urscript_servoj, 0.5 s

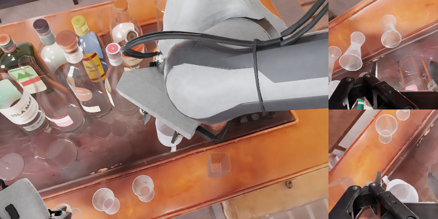R joints 12 7 31 -126 20 132 79, 367 -59 186, -19 26 -95, 78 62 1, 69. L joints -13 -30 -43 -167 -31 158 0, 287 201 166, 28 -12 -95, 47 88 3, 77. Camera 153 -3 761, 40 -12 -91, -29 -96 0
servoj([0.2104, 0.1301, 0.5325, -2.1985, 0.3537, 2.2982, 1.3748]) # right
rq_move(55) # right
servoj([-0.2186, -0.5199, -0.7474, -2.9149, -0.5431, 2.7551, 0.0008]) # left
rq_move(29) # left

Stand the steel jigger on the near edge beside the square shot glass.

servoj([0.1273, 0.2099, 0.4683, -1.9536, 0.2802, 1.9742, 1.0599]) # right
rq_move(53) # right
servoj([-0.2707, -0.6585, -0.6867, -2.9286, -0.6068, 2.6154, 0.0737]) # left
rq_move(0) # left
